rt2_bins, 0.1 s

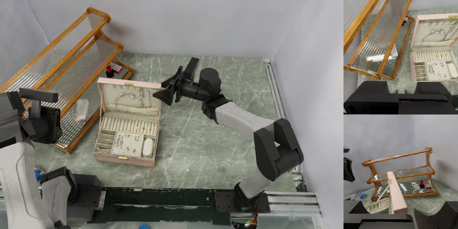R 343 16 219, 34 94 -7, 91 -34 -22, 59. L 147 326 239, 62 -11 -77, -16 -99 1, 16. Camera -183 -2 922, 52 -3 -85, 1 -100 4

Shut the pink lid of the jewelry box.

0 127 128 128 128 127 129 57 128 128 128 128 128 128 199
